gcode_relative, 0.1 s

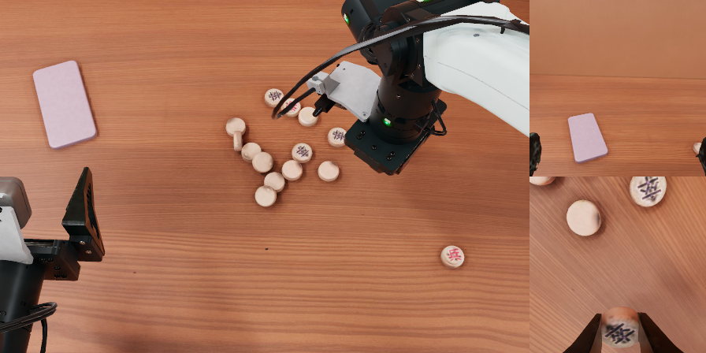R 332 -114 75, 5 -1 -100, 77 -63 5, 23. L 240 243 194, 100 -3 -6, -3 -100 1, 91. Camera -7 20 707, 44 1 -90, 1 -100 0

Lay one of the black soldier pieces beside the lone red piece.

T1 G91 G1 X-11.3 Y-8.3 Z-0.2 A0.8 B0.0 C-10.6 S0.0
